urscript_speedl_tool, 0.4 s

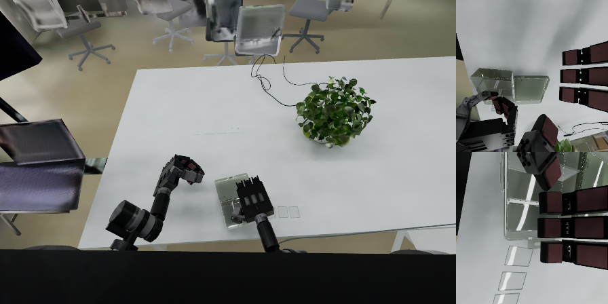R 50 911 348, -77 56 29, 53 33 78, 8, tips -18 94 159, -31 96 127, -37 118 106, -35 139 83. L -134 797 434, 79 -12 60, 21 -86 -46, 59, tips -23 -98 157, -25 -155 168, -29 -180 146, -28 -198 118. Base. Camera 948, -2 82 57, 100 2 0

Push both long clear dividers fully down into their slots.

speedl(in_tool([-0.004, 0.002, 0.000, 0.00, 0.00, 0.00]), a=5) # right
rq_move(240) # right
set_thumb([0.000, 0.000, 0.000]) # right
set_index([0.000, 0.000, 0.000]) # right
set_middle([0.000, 0.000, 0.000]) # right
set_ring([0.000, 0.000, 0.000]) # right
speedl(in_tool([0.000, 0.000, 0.000, 0.00, 0.00, 0.00]), a=5) # left
rq_move(133) # left
set_thumb([0.000, 0.000, 0.000]) # left
set_index([0.000, 0.000, 0.000]) # left
set_middle([0.000, 0.000, 0.000]) # left
set_ring([0.000, 0.000, 0.000]) # left
set_base([0.000, 0.000, 0.000])
